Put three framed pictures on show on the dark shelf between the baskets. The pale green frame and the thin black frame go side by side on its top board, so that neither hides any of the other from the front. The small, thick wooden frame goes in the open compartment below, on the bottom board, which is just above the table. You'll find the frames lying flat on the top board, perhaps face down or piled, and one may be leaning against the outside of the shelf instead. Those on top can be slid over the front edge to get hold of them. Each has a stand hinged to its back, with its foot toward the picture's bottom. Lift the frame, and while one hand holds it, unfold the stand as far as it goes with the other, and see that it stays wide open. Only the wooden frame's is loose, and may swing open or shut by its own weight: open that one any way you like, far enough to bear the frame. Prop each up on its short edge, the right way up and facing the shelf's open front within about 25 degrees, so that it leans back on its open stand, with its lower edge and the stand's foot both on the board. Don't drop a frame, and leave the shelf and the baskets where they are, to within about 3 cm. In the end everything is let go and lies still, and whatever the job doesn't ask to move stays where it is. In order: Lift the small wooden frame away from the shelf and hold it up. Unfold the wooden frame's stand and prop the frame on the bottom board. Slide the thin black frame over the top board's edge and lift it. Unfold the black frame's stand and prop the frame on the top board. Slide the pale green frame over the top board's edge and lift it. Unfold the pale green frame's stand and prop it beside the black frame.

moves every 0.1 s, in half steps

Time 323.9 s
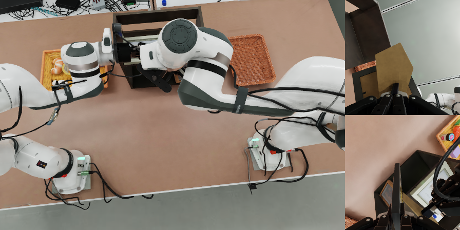C572 R494667352489592536422469555014e615613288 L488673373598514515518405473000e368610273

hold
hold
hold
hold
hold
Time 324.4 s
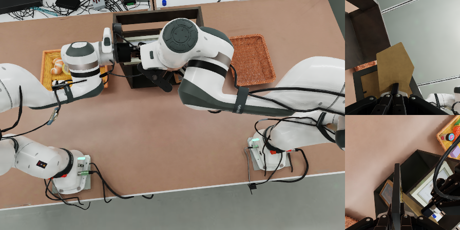C572 R494667352489592537422469554014e615613288 L488673373598514515518405473000e368610273

L472498495500500502540
L449494491500500502540
L427488487500500500540
L410482477500500498540
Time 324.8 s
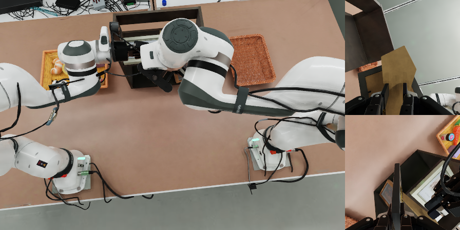C572 R494667352489592537422469554014e615613288 L484673375598516515519405474033e367610272

L417480466503514506540
L430480457506526517535
L444478456510536523522
L454476461510538525509
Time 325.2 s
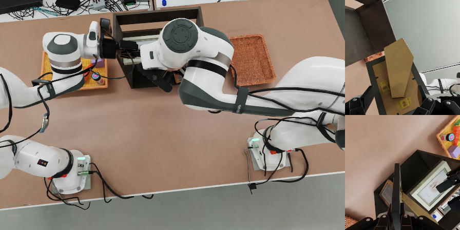C572 R494667352489592536422469554014e615613288 L474672370597525503525409468074e364610268

R506488525490506503490 L459478468508536525500
R513476552479512506490 L461478472508532525500
R514470562477514506490 L468482479506524521500
R505462553471518507490 L460482476506524525500
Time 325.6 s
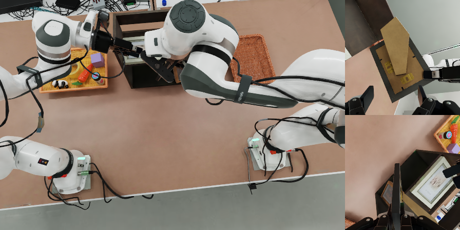C572 R497664358486594531426470560014e615613290 L469670367591539489532414460075e364610268

R491460535463520506490 L452482473505524531500
R478462520455522510490 L437480470504524539500
R472464519451524511490 L426476471506522541500
R472468521448528513490 L417474470506516543500
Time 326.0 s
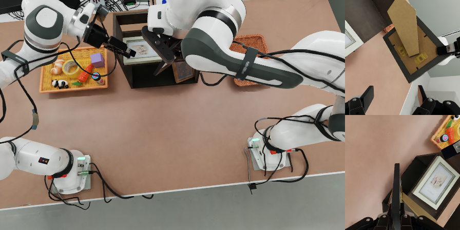C572 R497658360482597514434477572014e613613295 L460669364579558480544423454075e364610267

R474472524448530515490 L411474467506514545500
R478476522450530515490 L405476465508508545500
R484478523454530516490 L403476462508504545500
R488486517465524509490 L427480467505502533500
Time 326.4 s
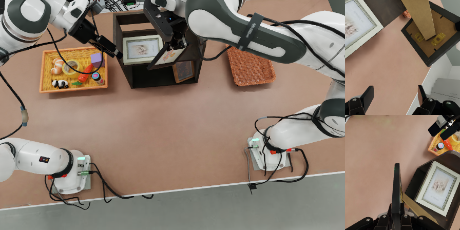C572 R495654364472596496446488583014e611613302 L446667362562576480560438449075e363610263

R494490520467522509490 L427484465505500533500
R498492520465522511490 L421488466507498535500
R498494518467520511490 L431492469505498531500
R507500529467522511490 L425486469505496531500
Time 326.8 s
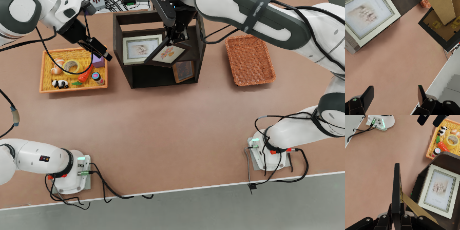C572 R495652367464592487455495589014e612613304 L435666359548586483571451449075e363611258

R511506531465524513490 L417486466507494533500
R511512527469520511490 L423488468507496529500
R517516534469522513490 L419486466507492529500
R519516536470522515490 L415488464507490531500
